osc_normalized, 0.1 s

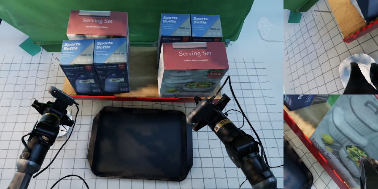R 309 -177 289, 84 32 -45, 54 -65 54, 0. L 310 318 212, 65 22 -73, -31 -80 -52, 19. Camera -2 6 964, 44 1 -90, 1 -100 0

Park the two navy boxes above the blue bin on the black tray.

[0.021, 0.035, -0.003, -0.013, 0.004, 0.024, 1.00, 0.008, 0.005, 0.015, -0.014, -0.006, -0.027, 0.61]
